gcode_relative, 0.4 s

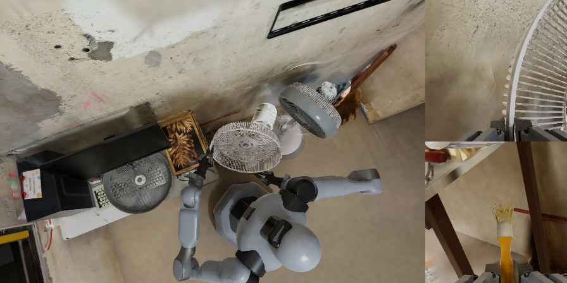R 146 -235 -8, 85 18 -49, 8 -97 -22, 14. L 437 -175 220, 23 -94 -23, -91 -30 30, 10. Camera 307 32 1554, 11 -17 -98, -80 -60 2

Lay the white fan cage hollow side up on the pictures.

T1 G91 G1 X0.0 Y0.0 Z0.0 A0.0 B0.0 C0.0 S0.0
T2 G91 G1 X0.4 Y45.8 Z-5.5 A6.4 B6.5 C6.4 S0.0
